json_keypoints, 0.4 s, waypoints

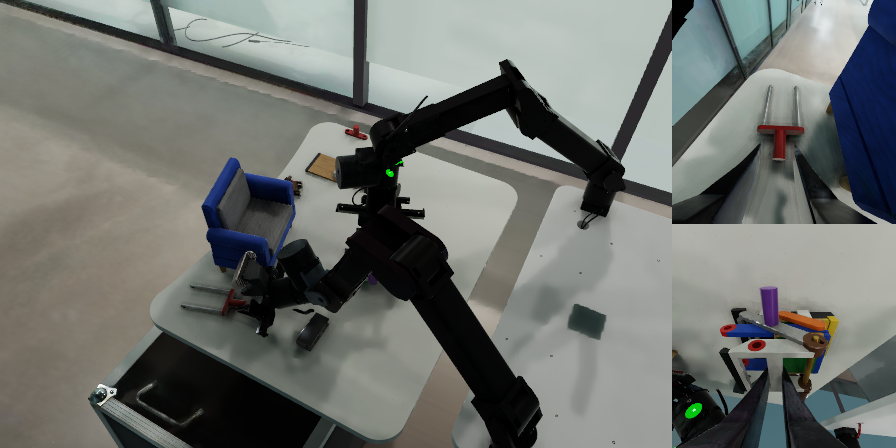R 361 31 89, -7 16 -98, -92 -38 0, 14. L 550 248 23, 81 25 -53, 30 -95 1, 36. Camera 58 757 1024, 32 -58 -75, -88 -48 0
{"right": {"points": [369.6, 11.7, 206.8, 377.1, 37.8, 88.7, 345.8, 24.9, 88.7]}, "left": {"points": [452.9, 217.7, 87.1, 558.5, 221.3, 23.6, 541.4, 274.5, 22.9]}}

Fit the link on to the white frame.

{"right": {"points": [369.6, 11.6, 206.8, 370.7, 35.2, 88.7, 352.2, 27.6, 88.7]}, "left": {"points": [461.6, 217.5, 79.8, 566.9, 218.3, 15.7, 551.0, 272.6, 15.2]}}
